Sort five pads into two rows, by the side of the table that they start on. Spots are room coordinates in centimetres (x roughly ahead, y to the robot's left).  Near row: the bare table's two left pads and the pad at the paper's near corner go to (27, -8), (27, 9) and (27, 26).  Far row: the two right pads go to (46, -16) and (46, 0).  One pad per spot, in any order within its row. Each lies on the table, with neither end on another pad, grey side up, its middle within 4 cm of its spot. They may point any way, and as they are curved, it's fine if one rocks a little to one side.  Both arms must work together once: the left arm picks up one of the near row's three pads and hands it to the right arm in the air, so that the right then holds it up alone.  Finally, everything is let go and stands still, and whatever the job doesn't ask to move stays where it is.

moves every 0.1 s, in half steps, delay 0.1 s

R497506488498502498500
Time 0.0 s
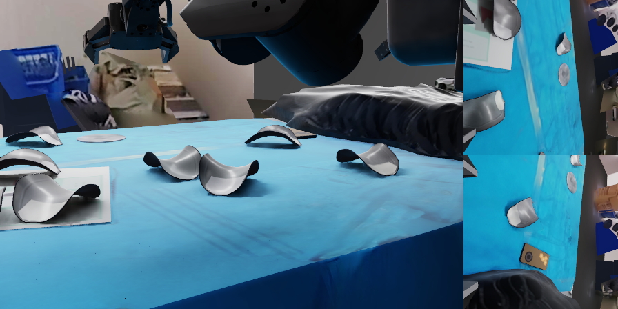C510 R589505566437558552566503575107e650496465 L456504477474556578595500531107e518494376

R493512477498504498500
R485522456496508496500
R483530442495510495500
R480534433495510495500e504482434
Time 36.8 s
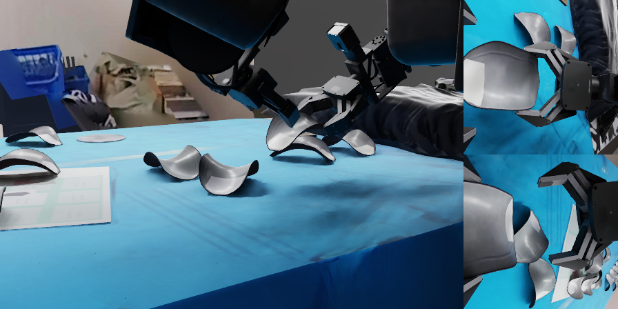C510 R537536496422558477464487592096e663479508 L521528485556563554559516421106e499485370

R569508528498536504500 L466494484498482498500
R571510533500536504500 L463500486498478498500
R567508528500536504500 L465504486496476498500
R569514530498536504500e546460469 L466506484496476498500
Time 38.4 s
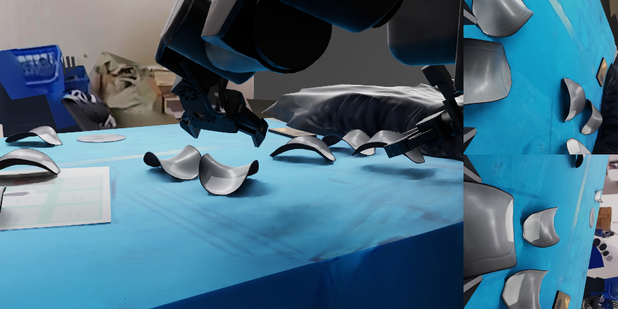C510 R585551521431547555558490581096e684467484 L499540478517563576596508472106e522483360

R509524507 L491526491496484498500
R504514504 L495520491498490498500
R502506500500498502514 L497512494
R500502500500498502511 L500508496
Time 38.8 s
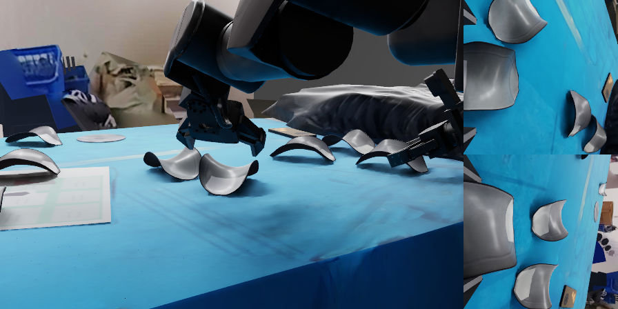C510 R586554522432547556559490580097e683469482 L497543477512563577598507480106e526483361

R500498500500500500509 L500504498
L500504498
R500482500 L498504496
R502470500 L498504496
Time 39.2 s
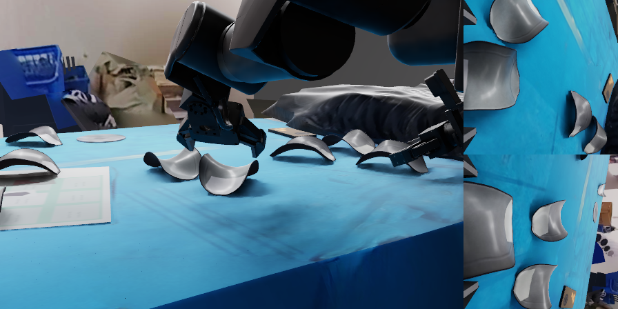C510 R586554522432547556559490580106e683468482 L498543477512563577598507480106e526483361

R509448507
R517434512
R515446512
R515456510
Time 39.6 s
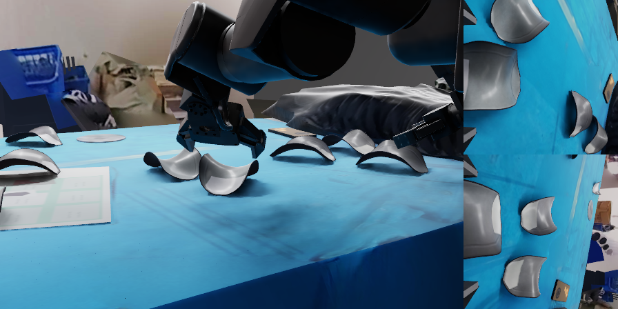C510 R588543524432547556559490580106e687459489 L497544477512563576598506480106e526483361

R517460512
R515464512
R511472507e506466521
R509476505e504472517
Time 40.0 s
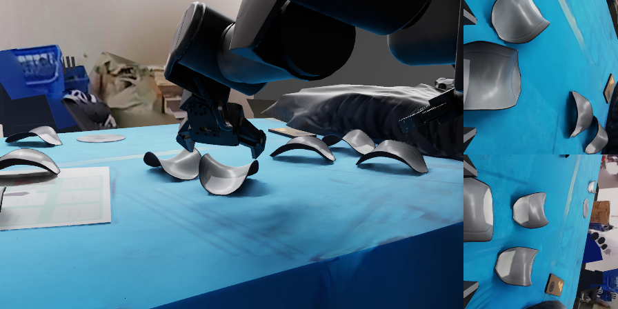C510 R591536527432547556559490580106e689451495 L497544477512563576598506480106e526483361

R507482505
R505486505
R505488505
R504488504
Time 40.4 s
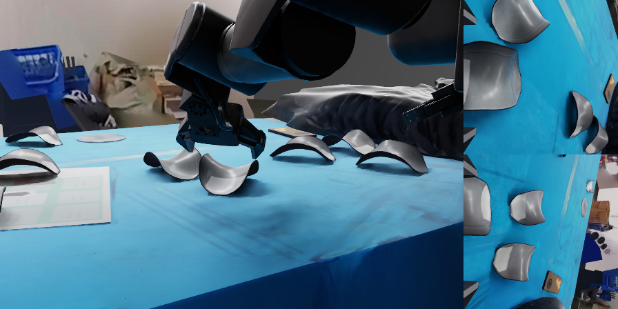C510 R593533528432547556559490580106e689447498 L497544477511564576598507480106e526483361

R504488502
R504488502
R504490502
R502492502
